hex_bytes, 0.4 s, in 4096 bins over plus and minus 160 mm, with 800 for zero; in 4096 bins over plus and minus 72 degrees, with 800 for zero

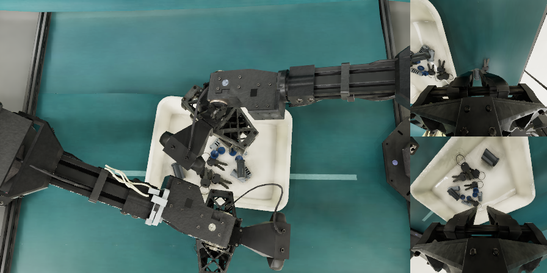R 15 727 234, 1 100 1, -77 1 64, 26. L 5 752 27, -3 100 0, -13 0 -99, 13. Camera 797, -2 96 29, 100 2 0

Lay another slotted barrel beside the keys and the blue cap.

7FE7FB8208008008009438008017FC800800800E4F
